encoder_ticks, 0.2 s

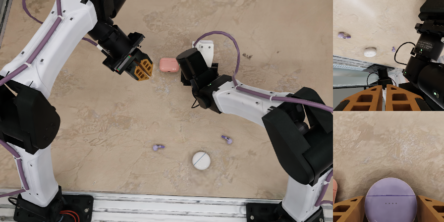R joints 38 116 65 -1 26 27, 422 -72 17, 70 -1 -71, 1 -100 2, 49. L joints -20 120 114 -92 42 -66, 314 71 181, -32 -59 -74, 77 -62 16, 0. Camera 18 16 802, 31 0 -95, 4 -100 1
2475,3372,2790,2035,2338,2360,49,1824,3411,3346,999,2527,1301,0

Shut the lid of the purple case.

2479,3377,2771,2064,2353,2369,42,1824,3410,3344,978,2529,1302,0
